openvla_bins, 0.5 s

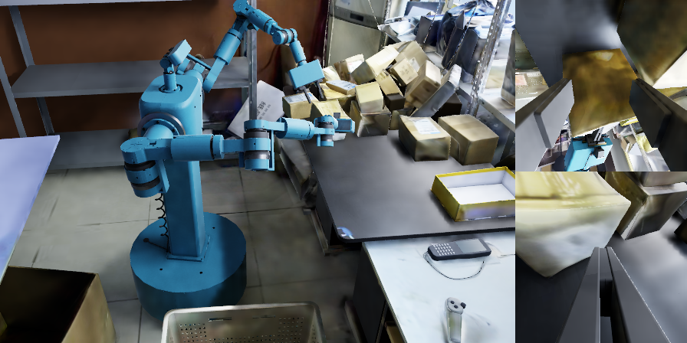R 330 -173 1836, 33 1 94, 94 6 -33, 0. L 256 -326 2016, 37 93 6, 93 -37 5, 49. Camera 992, 0 -83 -56

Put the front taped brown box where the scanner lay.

124 126 144 128 128 128 0 133 150 128 128 129 130 172
